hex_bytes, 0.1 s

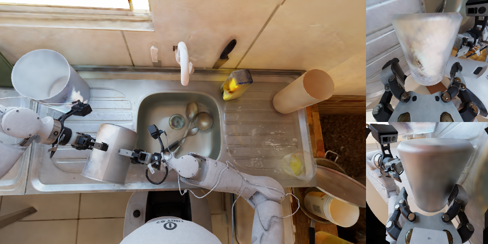R -158 770 44, -96 19 22, 18 98 -6, 114. L -252 730 68, 56 81 -16, 79 -58 -18, 114. Camera 866, 8 97 21, 100 -8 0

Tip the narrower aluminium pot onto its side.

7FC7FE7FE8008008000CC7FB80980F80B7F18170D2
